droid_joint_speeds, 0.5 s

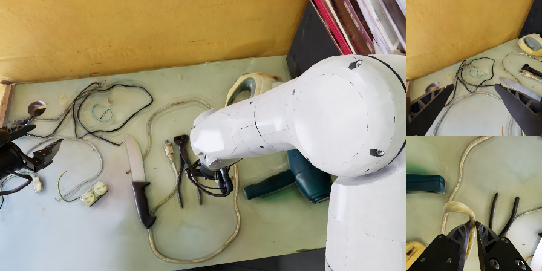R joints -145 96 117 -106 -4 -22 17, 330 -29 58, 0 -1 -100, -41 91 -1, 11. L joints 122 -58 -135 -115 -17 36 -53, 360 409 150, 78 -30 -55, -37 -93 -3, 82. Camera 112 -20 799, 40 4 -91, 9 -100 0

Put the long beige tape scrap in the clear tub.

[0.11, -0.14, -0.13, -0.12, 0.03, 0.06, -0.01, 1.00, 0.00, 0.00, 0.00, 0.00, 0.00, 0.00, 0.00, 0.00]
